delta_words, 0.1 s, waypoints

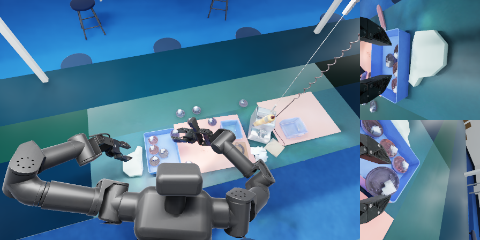R -6 1167 570, -78 53 33, 51 23 83, 64. L -263 1108 418, 48 86 13, -27 0 96, 61. Camera 1272, 2 87 50, 100 -2 0

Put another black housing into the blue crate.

R left 65 down 1 near 4 tipnear 6 cw 7 tipright 24 close 10 L right 0 tipright 1 close 1
